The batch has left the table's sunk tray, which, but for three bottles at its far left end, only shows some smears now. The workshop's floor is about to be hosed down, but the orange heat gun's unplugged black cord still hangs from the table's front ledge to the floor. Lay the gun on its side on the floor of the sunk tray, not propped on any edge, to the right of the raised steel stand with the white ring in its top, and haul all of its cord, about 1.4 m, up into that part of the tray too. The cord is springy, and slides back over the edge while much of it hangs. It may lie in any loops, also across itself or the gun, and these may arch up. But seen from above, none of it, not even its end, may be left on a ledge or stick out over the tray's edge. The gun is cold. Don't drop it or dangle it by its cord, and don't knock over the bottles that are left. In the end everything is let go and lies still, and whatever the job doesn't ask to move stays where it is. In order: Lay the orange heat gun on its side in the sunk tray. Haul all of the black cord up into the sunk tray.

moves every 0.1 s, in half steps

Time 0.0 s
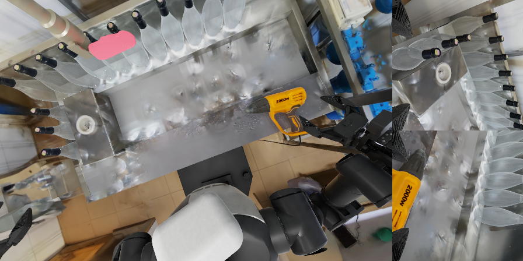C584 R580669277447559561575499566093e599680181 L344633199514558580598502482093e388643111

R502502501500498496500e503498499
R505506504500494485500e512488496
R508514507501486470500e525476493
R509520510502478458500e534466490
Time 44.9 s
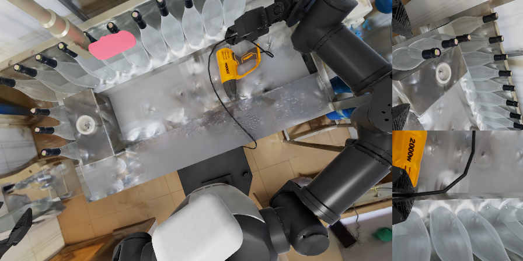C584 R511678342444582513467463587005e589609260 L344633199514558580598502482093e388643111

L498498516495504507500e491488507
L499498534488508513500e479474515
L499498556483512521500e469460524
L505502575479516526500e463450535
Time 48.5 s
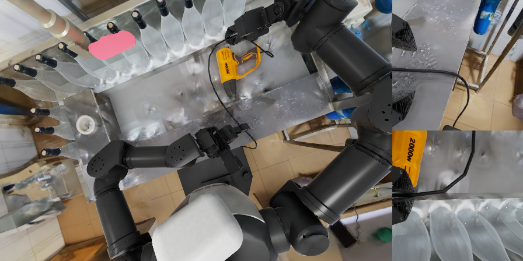C584 R511678342444582513467463587005e589609260 L532703252557581512436553445051e412651220

L516526502500500500475
L512526503500500500485
L510518502500500500494
L508518501
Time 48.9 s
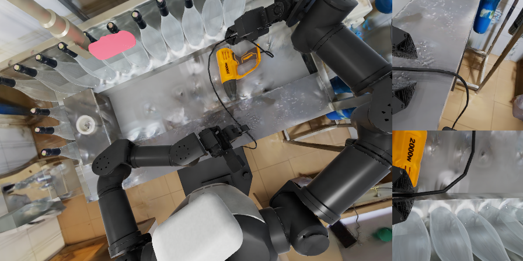C584 R511678342444582513467463587005e589609260 L535707252557581512436553445031e414652221

L510518502
L511518500
L508518501
L508514501
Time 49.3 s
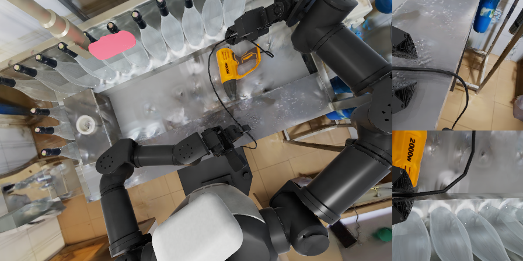C584 R511678342444582513467463587005e589609260 L536710253557581512436553445031e416654221

L506514502
L508512501
L504508501
L502504501
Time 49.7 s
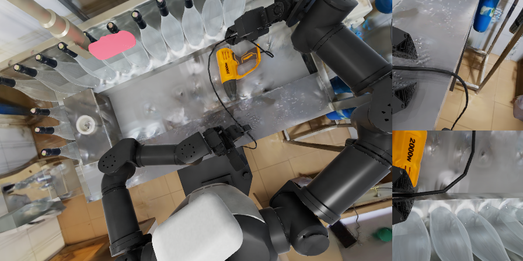C584 R511678342444582513467463587005e589609260 L537712253557581512436553445031e417654221

hold
L499502502500500500470
L500502500500502500470
L500502500500500500478
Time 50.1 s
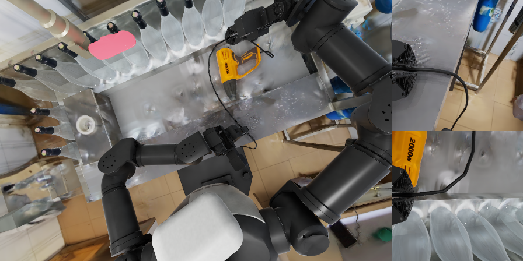C584 R511678342444582513467463587005e589609260 L537712253557581511435553445005e417654221

Le500508496
hold
hold
L500476500
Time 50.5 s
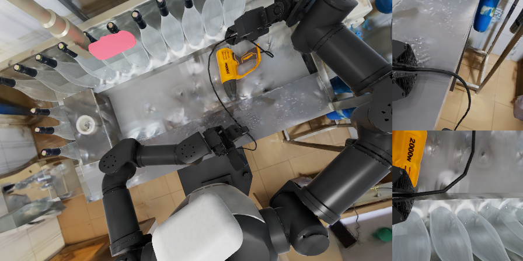C584 R511678342444582513467463587005e589609260 L537712253557581511436553445005e417655221

L500454500
L502462505
L501484503
hold
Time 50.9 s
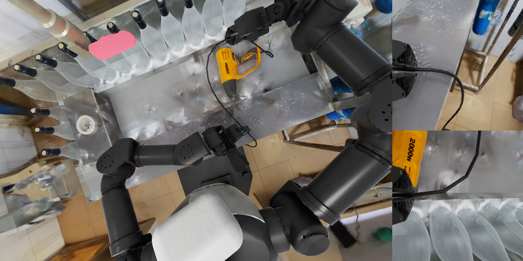C584 R511678342444582513467463587005e589609260 L538707253557581511436553445005e417653222

hold
hold
hold
hold
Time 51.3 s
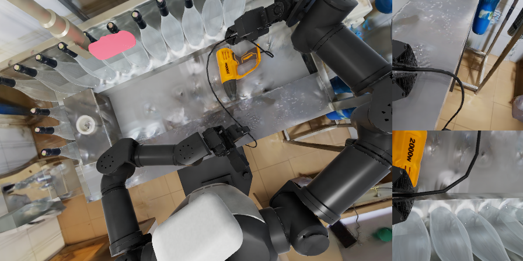C584 R511678342444582513467463587005e589610259 L537707253557581511436553445005e417653222

hold
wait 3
R552566484497502492496e524518488
R663706427489506478496e575556457
R648686430488508482496e567550462
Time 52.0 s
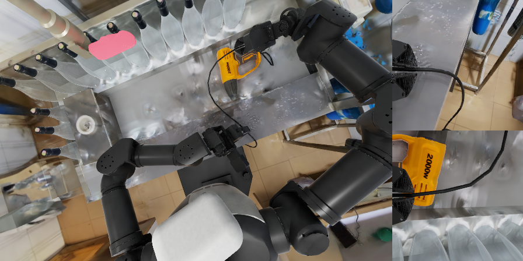C584 R528698336450586512466468588005e596614256 L537707253557581511436553445005e417653222

R674722367478506480496e577558442
R632676363486498488496e566546442
R611638389482504486496e547534458
R527534465493502497496
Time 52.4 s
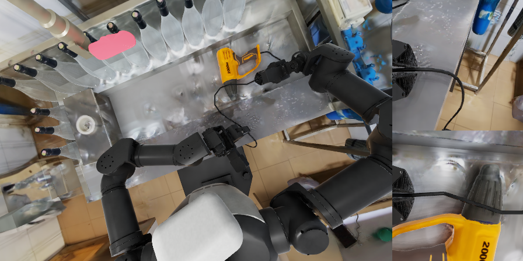C584 R550727316458590504465479591005e607622247 L537707253557581511436553445005e417653222

R490494503
hold
R505504498
R505502498
R504502500
R503502499
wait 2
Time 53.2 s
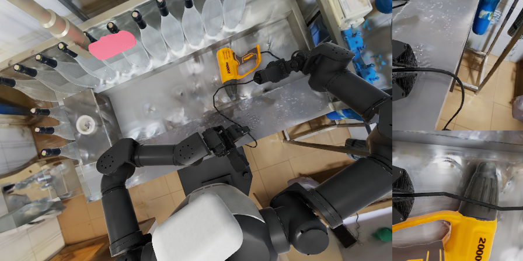C584 R549726316457590504465479591005e607622247 L537707253557581511436553445005e417653222

hold
hold
R501500498500500500538
R500500500500500500538
R500500500500500500531
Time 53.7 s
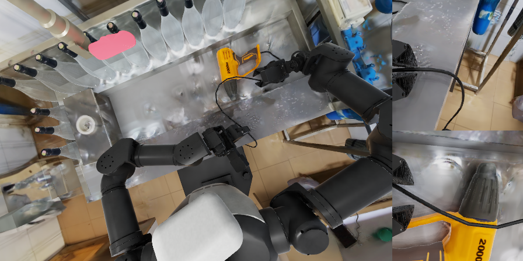C584 R549726316457590504465479592034e607622247 L537707253557581511436553445005e417653222

R499500502502500501513
hold
hold
hold
hold
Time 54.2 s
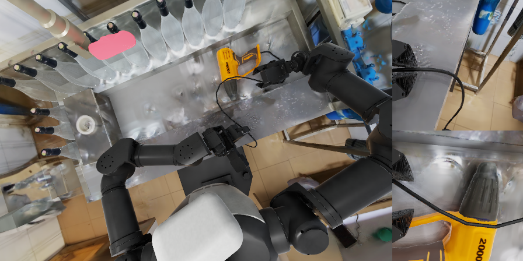C584 R549726316457590505465479591041e607622247 L537707253557581511436553445005e417652222

R504484501 L492476514511508504496
R508468501 L484452528524516510496
R509460506 L481436538532518511496
R506458507 L481436536532518511496
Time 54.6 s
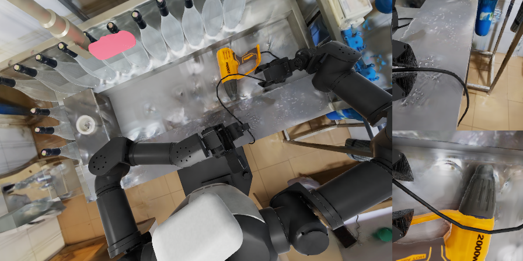C584 R551721316457590504465479591041e609621245 L535698258554582519428557461005e415645224

R508458507 L480438535530520512496
R509458506 L479438537530520512496
R509458506 L479436541532518511496
R509458506 L479438541532516511496
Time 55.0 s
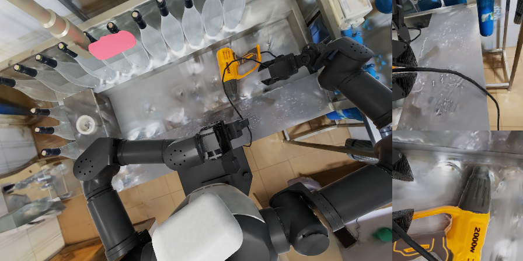C584 R553713317457590504465479591041e611620242 L531686264551581529419557484005e413633226

R512458509503500499500 L478438539532516513496
R512460509 L479436537532518513496
R508468507 L484450530524514510496
R507478505501500498500 L488464525517508505496
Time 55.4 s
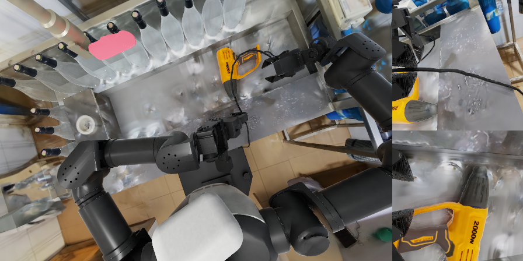C584 R555707318458591505465479591041e613619240 L528675270549578539415552503005e410624226

R507482503 L490472520513508505496
R505482504 L489472517513508505496
R505484504 L491472518514506503496
R507484505503500499500 L491476518513506505496
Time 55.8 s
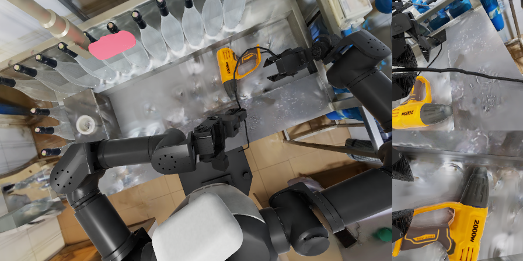C584 R557704318459591505465479591041e613619239 L526671273549576543413549512005e409620225

R509484506 L491474516513506505496
R507482505 L491472518513506505496
R507482505 L491472518513508505496
R507484505503500499500 L491474518511506504496
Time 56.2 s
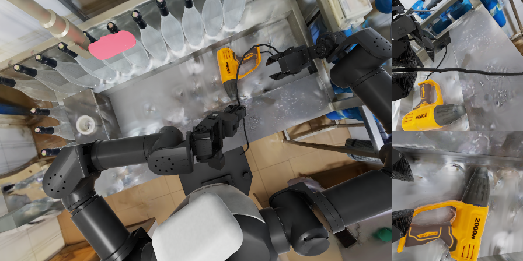C584 R558701318459591506464479591041e614619238 L524666276548574546413544521005e408616224

R509484506 L490474520511506504496
R507484503 L491472518513506505496
R507484505501500498500 L490470520515506506496
R509484506 L491472518512506507496
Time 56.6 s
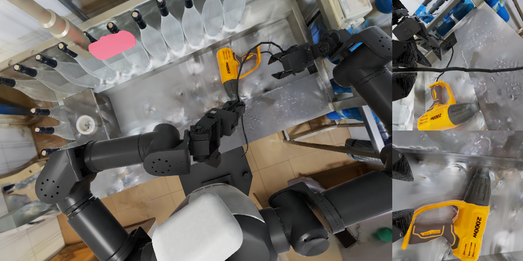C584 R560699319460592506464479591041e615619237 L523661279548572550412539529005e408612223

R507482505 L488474519512506507496
R514472508503500497500 L483456527519510512496
R522460509504500495500 L477442536526512517496
R514464508 L480446535522508515496
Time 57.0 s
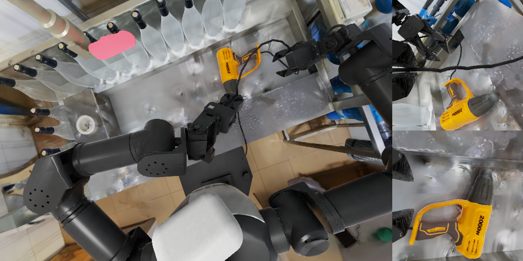C584 R563694320462592507463478591041e615618236 L519653284546569556412526539005e408605222

R508476507 L484464524514506512496
R507484505 L489472517512506509496
R509484506503500499500 L491474516512504509496
R509484506 L489474517512504509496
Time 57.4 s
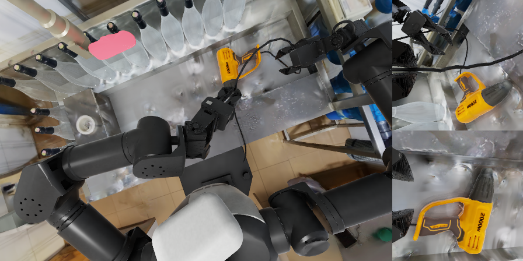C584 R564691320463593508463478590041e616618235 L517648287543567560412517544005e408600221

R506488502 L494482510506502507496
R506488502 L494482510506502507496
R507486503 L493480512509504510496
R509484506503500499500 L491474516511504511496
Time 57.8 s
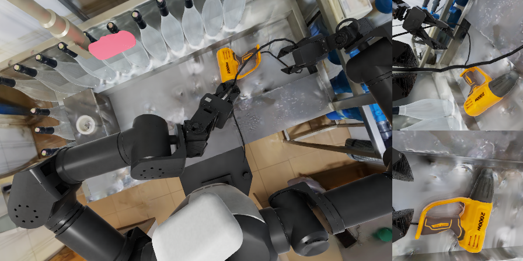C584 R565688321463593508463478590041e616618235 L515644289540566563412509547005e409597220

R509484506 L490474515511504511496
R507484505 L490474515511504511496
R513472505503500497500 L483460526514506519496
R520460508 L476448533520508525496
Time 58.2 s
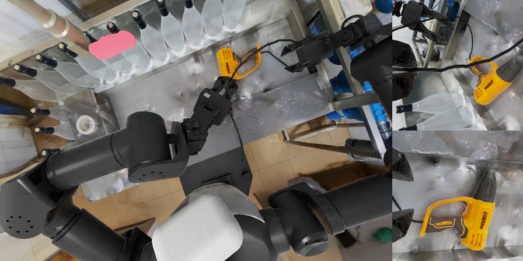C584 R568685321465593509462477590041e616618234 L512638293536565567414495551005e411591218

R516464509503500497500 L479450530520506521496
R512476509 L486466520514504514496
R509482506 L490476515510504513496
R507482505 L489476517510502513496
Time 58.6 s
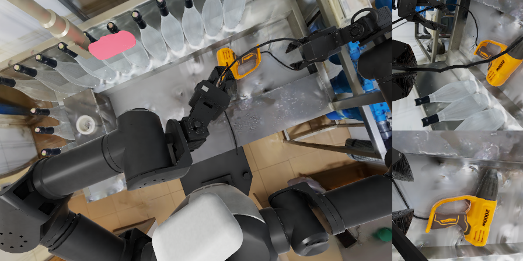C584 R570680322466594510462477590041e617617234 L508631298532561572417481552005e413585216

R505482504 L490476515511502511496
R507482505503500499500 L490478515509504510496
R507482505 L488478514508504512496
R507484505 L487474516510502513496
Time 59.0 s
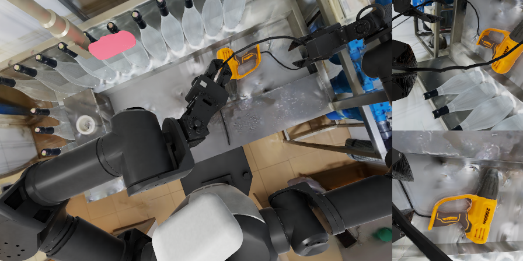C584 R572677323467594511462476589041e617617234 L506626301529559576420471553005e415582215

R507484503501500498500 L490474515511504511496
R509484504 L490476513511504511496
R514470508503500497500 L482464523514504519496
R520460510 L476448533520506525496
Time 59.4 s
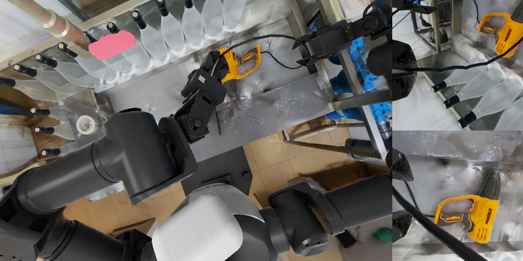C584 R574674323468594511461477589041e617616234 L503620305525554580426458552005e416579213

R515464510505500498500 L480452529518506520496
R510476506 L486468518512504513496
R506484502 L488480513509502510496
R506486502 L491482512507502509496
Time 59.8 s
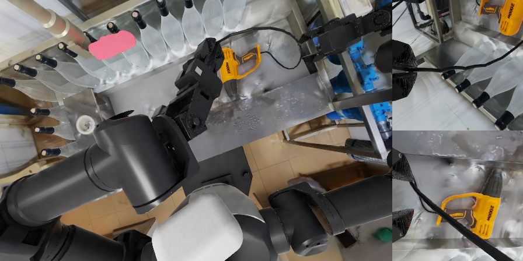C584 R576669324469594512461476589041e617616234 L500613308523550584432447550005e418576211

R505488504 L492484510507502509496
R505488504501500498500 L492484510508502507496
R503490503 L495488507504502506496
R503490503 L494492504504502506496
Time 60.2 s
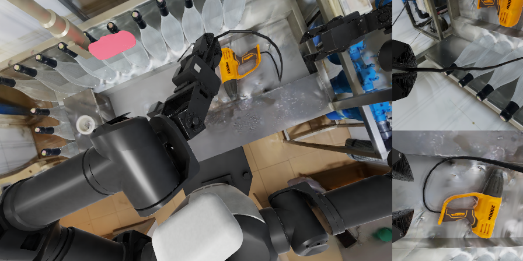C584 R577668324470594513461476589041e617615234 L499611310522547585435442549005e418574210

R503490503 L493488508504502506496
R503490503 L495490507504502506496
R501490503 L493488506505500504496
R502492501 L496490505503500503496
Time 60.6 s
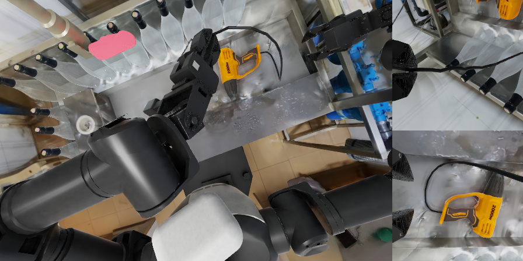C584 R578667325470595513461476589041e616615234 L498609311522545586438438548005e419574210

R499492502 L496492505502500505496
R501492503503500499500 L495492507
R501492503 L496494505503500503496
R500492500 L496494505503502503496
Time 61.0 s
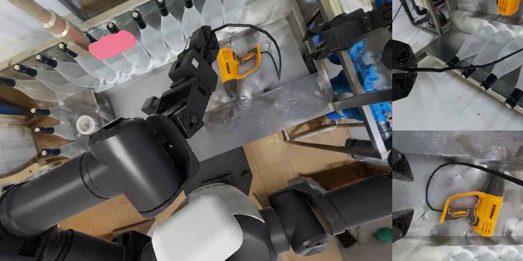C584 R578666325470595514461475589041e616615234 L497607312521545587439436547005e419573209

R502494501 L497496503503502503496
R502496501 L497494503
R502496501 L497494503503500503496
R502494501 L497494503
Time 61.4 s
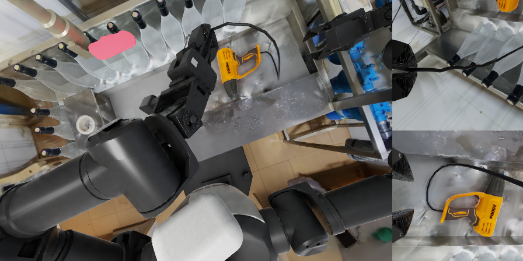C584 R579665325471595514461475589041e616615234 L497606313521544588441434547005e419573209

R501494503 L497496503
R501496503 L497496501501500503496
R500496500 L497494503
R500496500 L497494503503500503496
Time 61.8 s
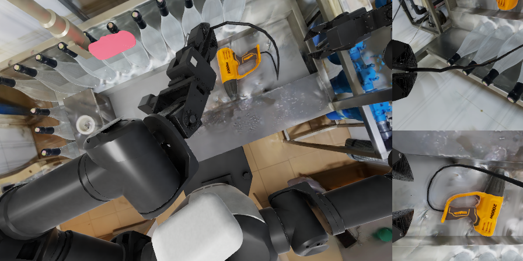C584 R579665325471595514461475589041e616615234 L496606313521543588442433546005e419572209

R499494502 L497496503
R500496500 L499498504
R500496500 L499496504503500503496
R500496500 L499496504
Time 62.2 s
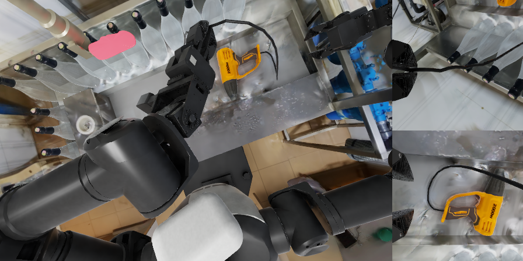C584 R579664325471595514461475589041e616615234 L496605314520542588442432545005e419572209

hold
hold
hold
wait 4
L495508491497498503496
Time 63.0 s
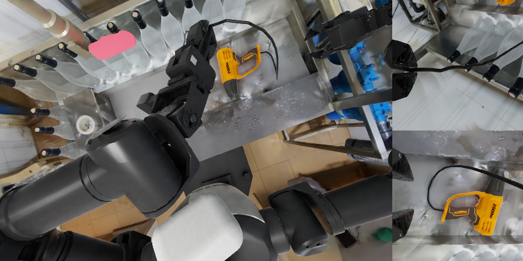C584 R579664325470595514461475589041e616615234 L496605314520542589443431545005e420572208

L491516484493496506496
L492520477493496508496
L491520479494496509496
L491522479493496508496
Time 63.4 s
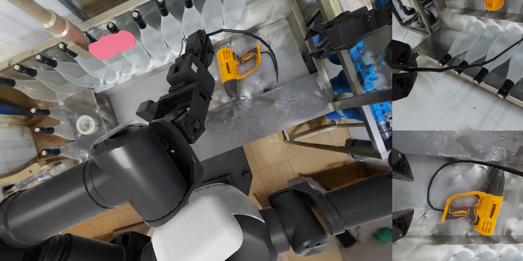C584 R579664325470595514461475589041e616615234 L494609310515547587445431547005e421570208

L491524479492496510496
L495514485495496507496
L493514486496496505496
L489518485493496506496
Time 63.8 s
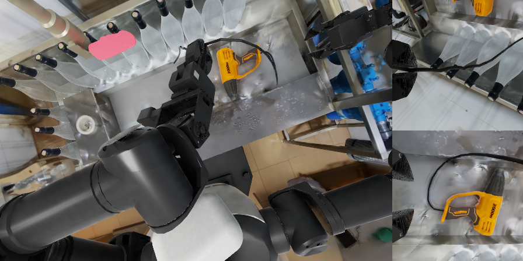C584 R579664325470595514461475589041e616615234 L492612306510551585447430548005e423569207

L488522482493496508496
L490522481493496508496
L488520480493494508496
L488522480493494508496
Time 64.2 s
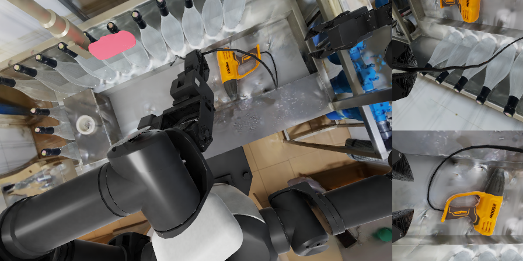C584 R579664325470595514461475589041e616615234 L490617302504556583449430550005e425567206

L493516486495496507496
L489516489493498506496
L486520488493498506496
L484522487493496506496
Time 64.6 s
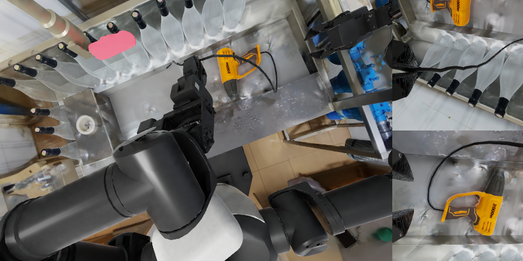C584 R579664325470595514461475589041e616615234 L488620300500559581451429552005e426567206

L483524484493496506496
L485524483493498506496e499506508
L484524485491498507496e499508508
L487526484490498504496
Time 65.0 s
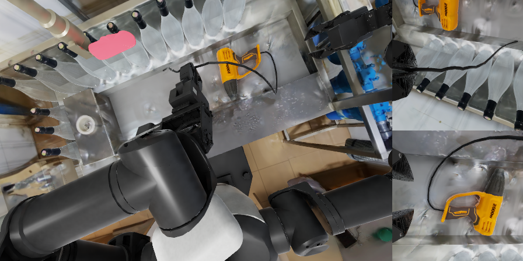C584 R579664325470595514461475589041e616615234 L484624297495563578454430554005e427567207

L492520488494498504496
L487520490494498504496
L483524489492498503496
L481526488492498503496
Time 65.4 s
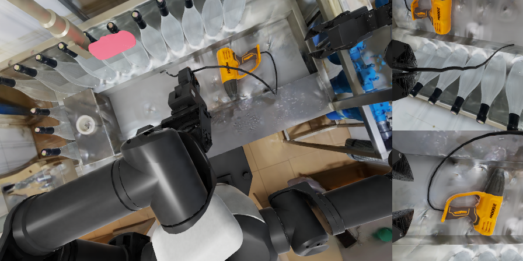C584 R579664325470595514461475589041e616615234 L482628295493566575455430556005e427567207

L479528487491500505496
L479528487491500505496
L479526487492498503496
L479528487492498503496
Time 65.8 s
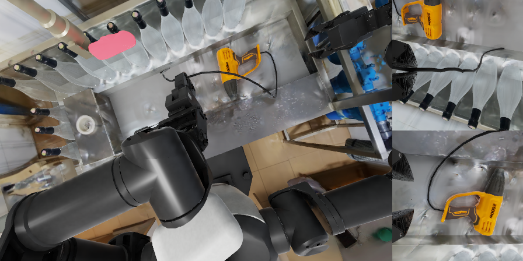C584 R579664325470595514461475589041e616615234 L478632293490569572457432559005e426568207

L482524491492498503496
L482524491492498503496
L482524491492498503496
L480526490492500503496
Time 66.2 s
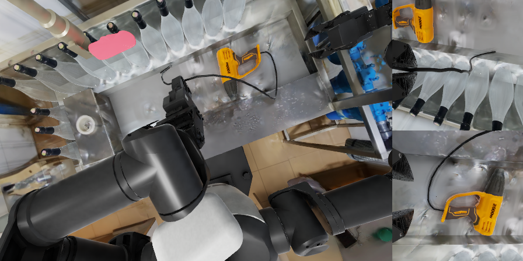C584 R579664325470595514461475589041e616615234 L475636292487571569459433562005e425569208

L478528489492500503496
L478528489492498503496e495496496
L478528489492498503496e498496495
L478522491494498504496
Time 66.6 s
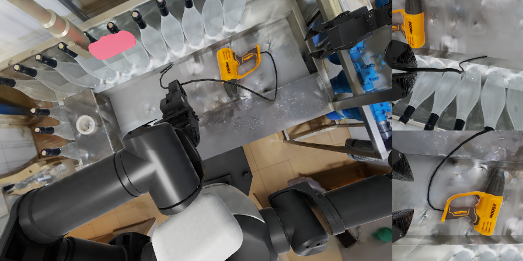C584 R579664325470595514461475589041e616615234 L471641290485574566460435564005e424569208

L482520491494500504496
L482522491492500503496
L480526490492500503496
L478526489492498503496
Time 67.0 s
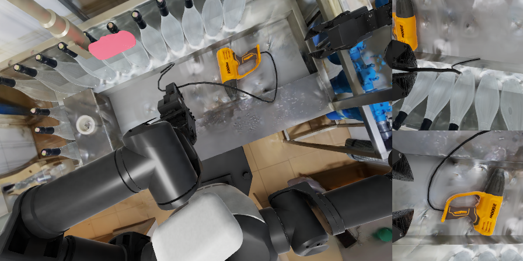C584 R579664325470595514461475589041e616615234 L468645288483576563462436567005e424570208

L478526489492498503496e497498497
L479528487490498503496e499498497
L478524489492498503496
L478524489492500503496
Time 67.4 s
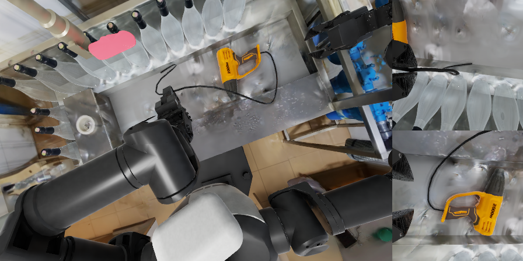C584 R579664325470595514461475589041e616615234 L464649287481578559463439570005e423570208

L482522491494500504496
L482524491494498504496
L482524491492498503496
L481528488490500503496
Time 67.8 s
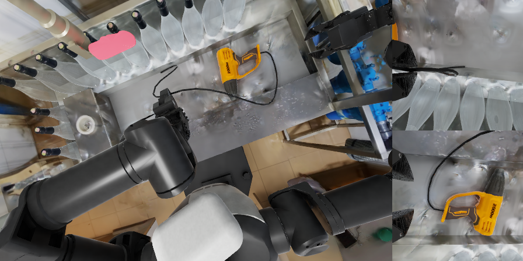C584 R579664325470595514461475589041e616615234 L461653285478580556464440572005e423571209

L481528488492500503496e499498497
L479528487492498503496e500496496
L476524490494498504496
L478524489492500503496
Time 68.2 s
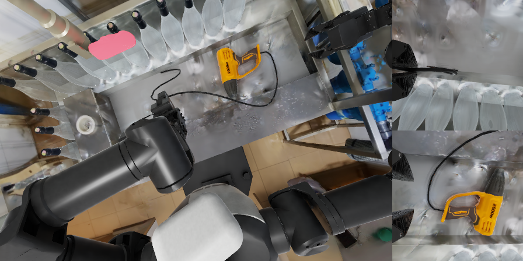C584 R579664325470595514461475589041e616615234 L457658284476582552465443574005e422571209

L483524489492500503496
L484524491495498502496
L482526491495498502496
L481528488492500503496
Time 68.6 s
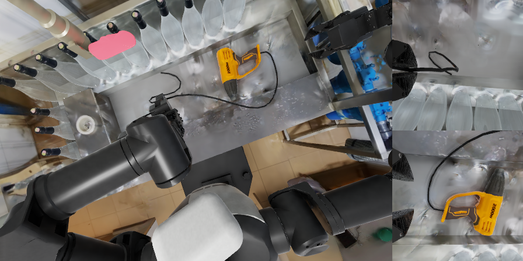C584 R579664325470595514461475589041e616615234 L453662282474583549466444576005e421573210

L480528490492500503496e499502502
L480528490492500503496e500500500
L480526492492500503496
L482526491493498501496
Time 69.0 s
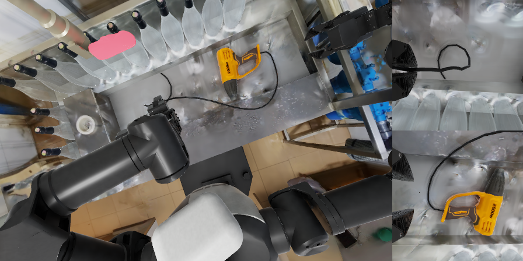C584 R579664325470595514461475589041e616615234 L450667281472585546467447578005e421573211

L485524490495498502496
L484524491495500502496
L484526491493500501496
L481530488493498501496
